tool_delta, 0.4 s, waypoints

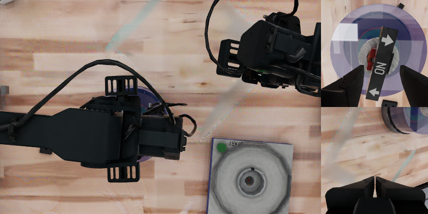R 153 617 69, -32 94 9, -94 -33 13, 0. L -59 664 -37, 7 100 -1, 2 -1 -100, 39. Camera 856, 0 100 0, 100 0 0

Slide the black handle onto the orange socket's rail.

R500500500500500500500 L500500508500497522501
